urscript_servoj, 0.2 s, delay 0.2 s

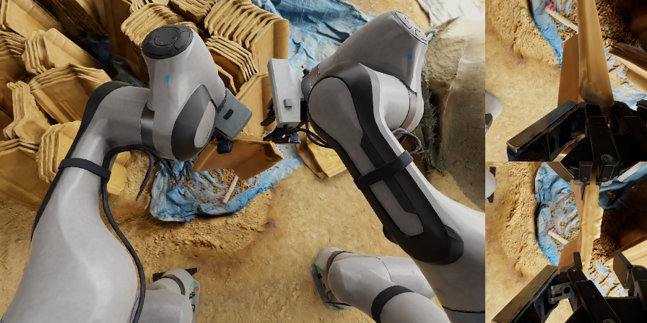R joints -6 -28 18 -124 38 100 95, 397 -65 459, 1 50 -87, 100 -1 0, 40. L joints -10 -19 -17 -116 -15 101 67, 397 34 433, -1 -17 -98, 100 0 -1, 9. Camera 148 30 1015, 30 -4 -95, -13 -99 0
servoj([-0.1117, -0.4918, 0.3115, -2.1572, 0.6565, 1.7490, 1.6513]) # right
rq_move(140) # right
servoj([-0.1684, -0.3291, -0.2924, -2.0169, -0.2691, 1.7668, 1.1649]) # left
rq_move(228) # left

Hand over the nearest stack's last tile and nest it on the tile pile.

servoj([-0.1105, -0.4898, 0.3106, -2.1508, 0.6559, 1.7454, 1.6498]) # right
rq_move(139) # right
servoj([-0.1681, -0.3399, -0.2915, -2.0294, -0.2681, 1.7749, 1.1680]) # left
rq_move(255) # left
